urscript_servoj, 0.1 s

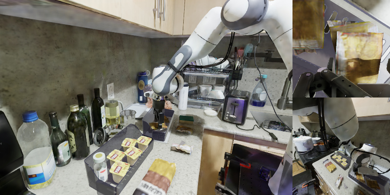R joints -22 34 7 -112 -5 146 -57, 592 -156 45, 0 3 -100, -69 73 2, 87. Camera 200 578 487, 52 -80 -31, -84 -55 1
servoj([-0.3886, 0.5965, 0.1219, -1.9598, -0.0825, 2.5458, -0.9948])
rq_move(0)

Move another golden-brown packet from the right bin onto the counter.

servoj([-0.3689, 0.6036, 0.0991, -1.9590, -0.1023, 2.5622, -0.9606])
